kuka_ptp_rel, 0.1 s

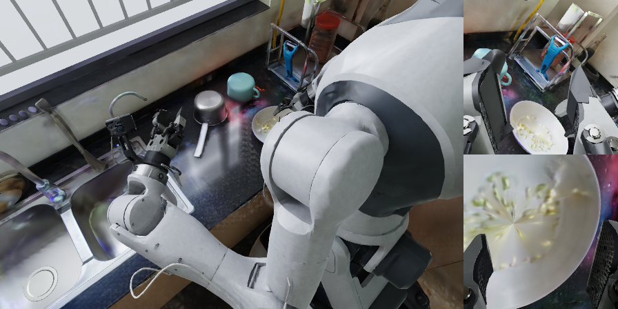R joints -70 -44 36 -133 -83 -36 66, 283 -64 120, 39 36 -85, 86 18 47, 65. L joints 103 -71 -123 -110 -20 -44 -68, 344 282 340, 59 -79 14, -69 -41 60, 37. Camera -65 440 813, 42 -34 -84, -63 -78 0

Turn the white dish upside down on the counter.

R: PTP_REL {A1 -0.37, A2 0.63, A3 0.24, A4 -0.17, A5 -0.08, A6 0.30, A7 -1.01}
R: GRIP(63.6)
L: GRIP(37.5)
